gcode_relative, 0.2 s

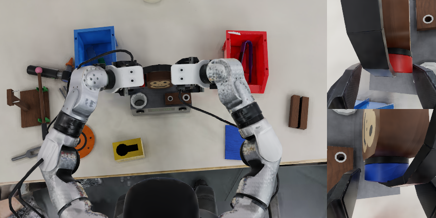R 391 -49 125, 24 59 -77, 95 3 33, 56. L 389 57 129, 29 -63 -72, -94 -7 -33, 56. Camera 89 -1 922, 26 0 -97, -2 -100 0

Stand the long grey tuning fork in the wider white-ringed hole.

T1 G91 G1 X0.2 Y0.1 Z1.2 A0.0 B0.0 C0.0 S55.6
T2 G91 G1 X-0.3 Y0.3 Z1.7 A0.0 B0.0 C0.0 S56.3
